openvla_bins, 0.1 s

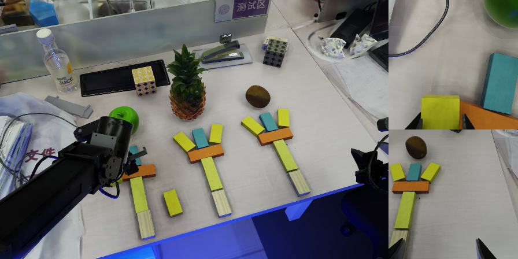R 352 42 655, -23 -31 92, 96 -21 17, 59. L -194 93 755, -22 14 97, 89 -37 26, 28. Camera 720, 0 -58 -82

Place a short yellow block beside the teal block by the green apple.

128 128 128 128 128 128 173 125 117 136 128 121 119 43
